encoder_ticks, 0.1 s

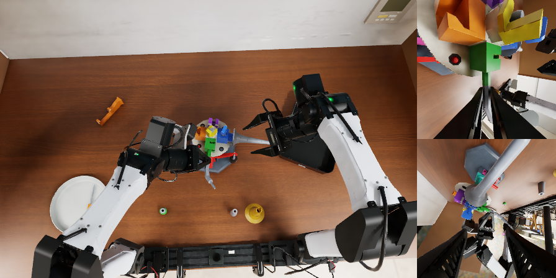R joints 5 92 80 -72 -48 74, 288 -98 228, 1 75 -66, -91 -26 -31, 64. L joints -22 79 51 -30 39 -30, 256 28 159, 12 -74 -66, -12 -67 73, 14. Camera 30 31 903, 37 -2 -93, -5 -100 0
2105,3092,2960,1228,1506,2895,64,1801,2947,2623,1707,2490,1701,14

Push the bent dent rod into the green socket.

2105,3092,2960,1228,1506,2895,64,1800,2945,2624,1706,2491,1701,26
